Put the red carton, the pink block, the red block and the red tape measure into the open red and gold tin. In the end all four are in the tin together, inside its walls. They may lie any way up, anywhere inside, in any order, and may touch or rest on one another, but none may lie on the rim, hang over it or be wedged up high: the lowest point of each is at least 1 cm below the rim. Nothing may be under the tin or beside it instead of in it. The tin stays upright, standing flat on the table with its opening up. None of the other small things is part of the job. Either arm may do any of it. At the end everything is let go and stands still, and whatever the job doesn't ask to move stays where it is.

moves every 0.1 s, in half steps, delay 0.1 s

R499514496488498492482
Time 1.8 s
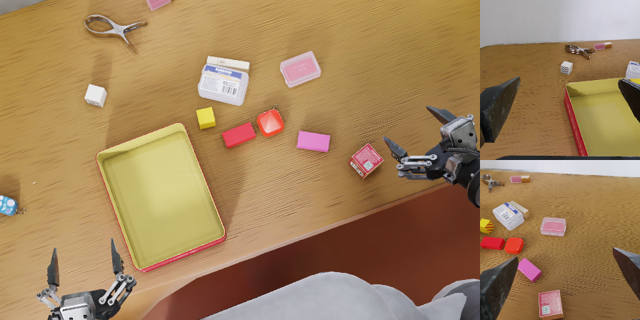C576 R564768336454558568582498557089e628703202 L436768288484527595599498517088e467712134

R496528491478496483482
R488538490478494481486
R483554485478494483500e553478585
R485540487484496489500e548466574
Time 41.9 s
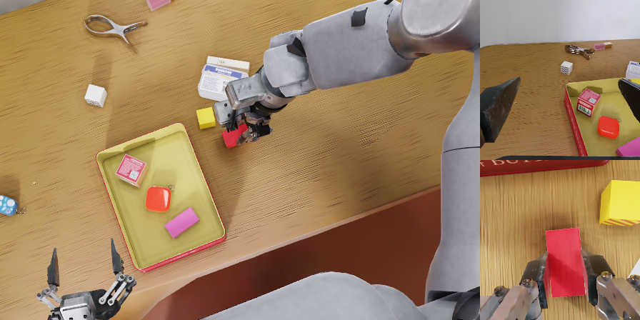C576 R495821344469594487462500592030e564672339 L436768288484527595599498517088e467712134

hold
R499468498
R497436497
R472412488
R450404478
R434428467
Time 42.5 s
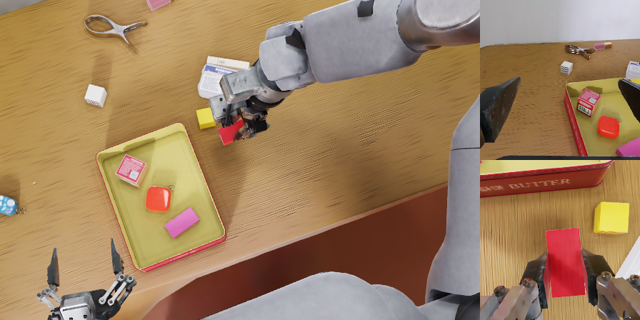C576 R492809342470594487462500593030e566664338 L436768288484527595599498517088e467712134

R434456467501500502490e484486498
R437472464e481500501
R456482473
R454498473
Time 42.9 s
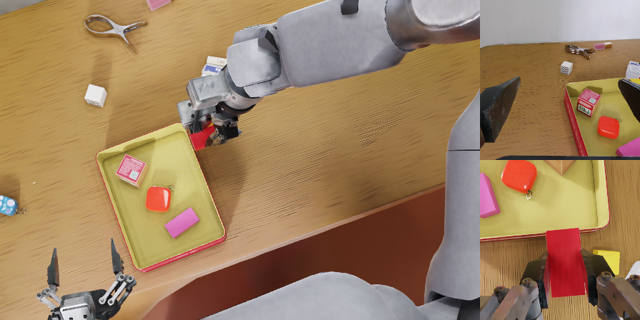C576 R479799337469594488463499593030e562660337 L436768288484527595599498517088e467712134

R446510468
R434512463
R457508476
R466526482e480538505
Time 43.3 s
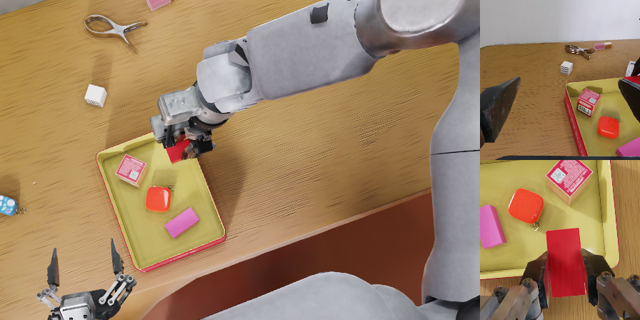C576 R469800331468594488462499593030e555663338 L436768288484527595599498517088e467712134

R465546484e476554506
R465548478
R483546487
R497544497
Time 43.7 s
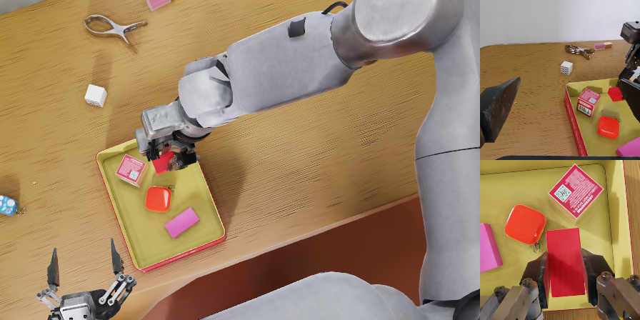C576 R462808327468594488462499593030e550671338 L436768288484527595599498517088e467712134

R502540501
R502532501e508536502
R502526501e512534503
R502520499
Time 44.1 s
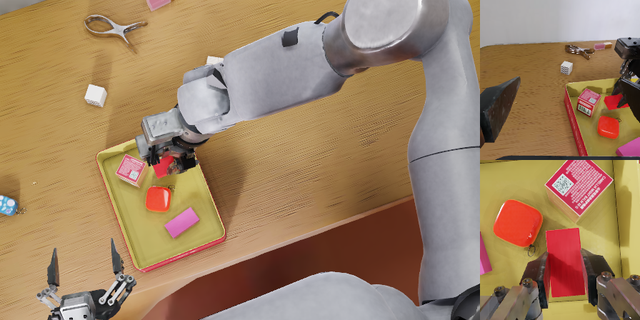C576 R462815327469594488462499592030e548677338 L436768288484527595599498517088e467712134

R502516501
R501514502
R499514502
R502514501
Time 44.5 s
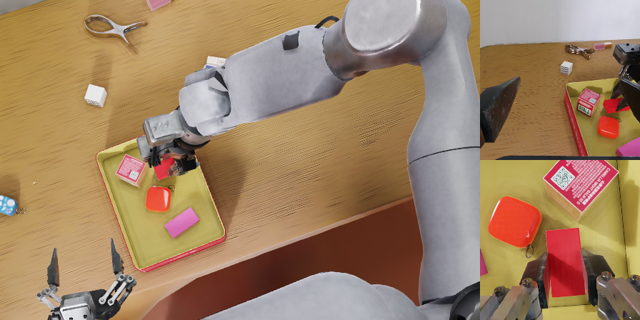C576 R462818327468594488462500593030e548680338 L436768288484527595599498517088e467712134

R502514501
R502510501
R502506501e506510500
Re508508500
